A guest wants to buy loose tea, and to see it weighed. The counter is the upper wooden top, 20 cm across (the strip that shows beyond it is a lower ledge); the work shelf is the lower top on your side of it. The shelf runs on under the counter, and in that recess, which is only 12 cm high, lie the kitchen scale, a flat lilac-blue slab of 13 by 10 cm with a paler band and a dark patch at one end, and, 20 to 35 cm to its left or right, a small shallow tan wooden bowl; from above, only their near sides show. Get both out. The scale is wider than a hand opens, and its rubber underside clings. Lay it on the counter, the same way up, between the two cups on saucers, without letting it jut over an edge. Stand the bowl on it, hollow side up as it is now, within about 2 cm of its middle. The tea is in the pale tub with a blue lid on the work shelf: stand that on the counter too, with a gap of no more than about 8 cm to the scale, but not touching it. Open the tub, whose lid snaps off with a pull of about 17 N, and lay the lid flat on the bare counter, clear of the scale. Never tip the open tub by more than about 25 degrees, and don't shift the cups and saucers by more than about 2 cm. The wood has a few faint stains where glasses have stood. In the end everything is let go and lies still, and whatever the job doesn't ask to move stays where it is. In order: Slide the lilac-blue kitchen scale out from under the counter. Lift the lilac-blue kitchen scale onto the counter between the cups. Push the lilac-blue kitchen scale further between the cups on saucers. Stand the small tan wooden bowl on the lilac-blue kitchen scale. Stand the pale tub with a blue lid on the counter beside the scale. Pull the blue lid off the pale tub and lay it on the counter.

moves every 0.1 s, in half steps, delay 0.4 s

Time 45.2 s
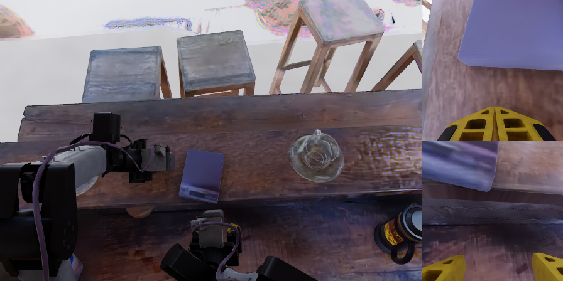C561 R508708306515556581597474499048 L473701344570566526504533406000

R475442531506430501489
R477442530506430501493
R477442530508428501489
R477442528508428501492
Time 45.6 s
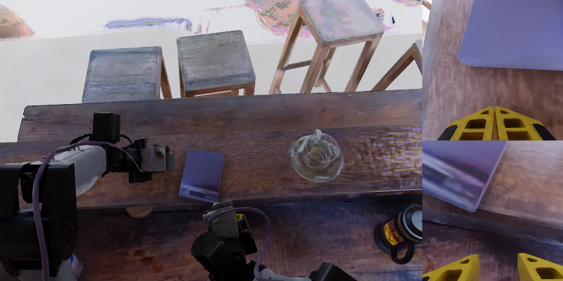C561 R512701310495559581593474525026 L473701344570566526504533406000

R476448526508426501491
R476452524508424499495
R471450531508424499491
R467446535510424501494
